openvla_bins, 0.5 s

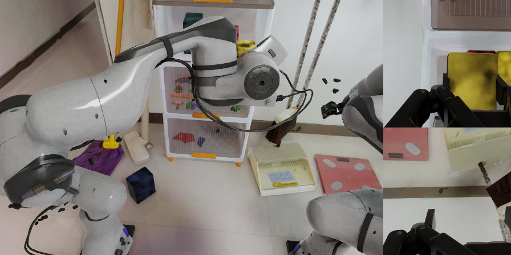R 529 -37 941, 4 32 95, -100 -6 6, 88. L 167 -213 809, 9 -37 92, -100 -7 7, 57. Camera 1002, 1 -75 -66

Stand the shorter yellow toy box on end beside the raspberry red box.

128 128 128 128 128 128 255 150 103 161 130 128 128 49
